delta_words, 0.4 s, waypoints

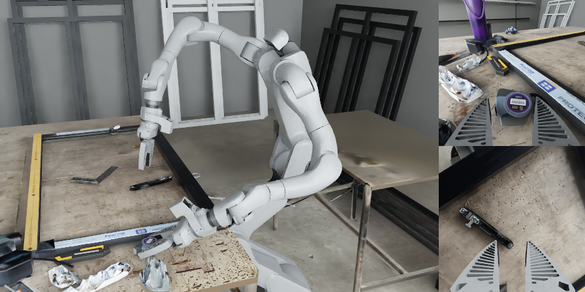R -304 712 1731, -16 98 -15, -22 -18 -96, 57. L -230 805 1268, -86 50 14, 17 0 99, 89. Base. Camera 832, 0 34 94, 100 0 0

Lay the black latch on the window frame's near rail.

R right 2 down 11 away 17 tipaway 3 ccw 16 tipleft 4 open 1 L right 9 up 15 near 6 tipaway 0 open 6 B500500500
